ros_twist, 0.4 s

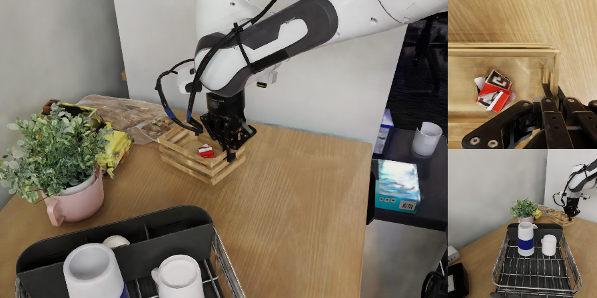R 652 -233 84, -8 6 -100, -90 43 9, 6. Camera 477 502 736, 19 -74 -64, -97 -25 0

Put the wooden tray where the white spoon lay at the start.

twist: {linear: {x: -0.228, y: -0.170, z: -0.005}, angular: {x: 0.00, y: -0.10, z: 0.34}}
gripper: {position: 0.000}
